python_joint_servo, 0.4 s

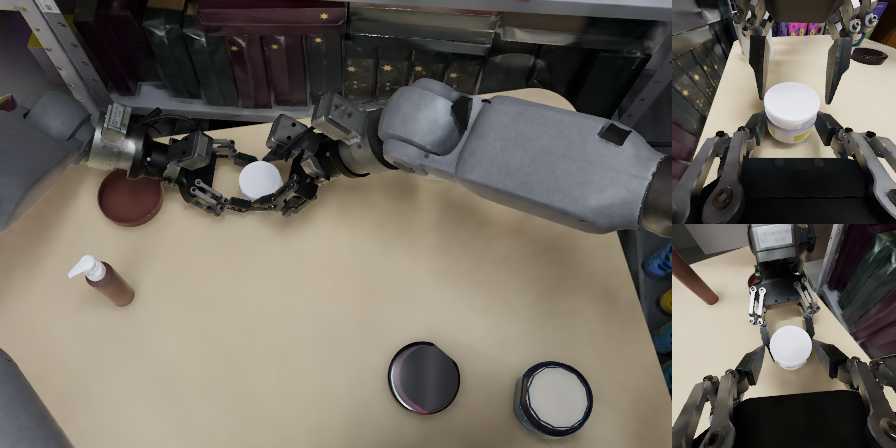R joints 24 80 -81 73 73 -20 -22, 488 241 51, 2 69 -73, 100 -3 -1, 70. L joints 162 42 -80 -53 -86 -40 70, 491 241 18, 5 -90 -43, -100 -6 1, 59. Camera 97 78 928, 36 5 -93, 14 -99 0
right.servo_j([0.420, 1.395, -1.416, 1.280, 1.281, -0.346, -0.389])
right.gripper.move(0.070)
left.servo_j([2.828, 0.725, -1.395, -0.927, -1.500, -0.706, 1.227])
left.gripper.move(0.059)

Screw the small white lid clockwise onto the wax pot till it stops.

right.servo_j([0.411, 1.512, -1.435, 0.975, 1.086, -0.149, -0.821])
left.servo_j([2.868, 0.800, -1.436, -0.791, -1.550, -0.730, 1.387])
left.gripper.move(0.056)
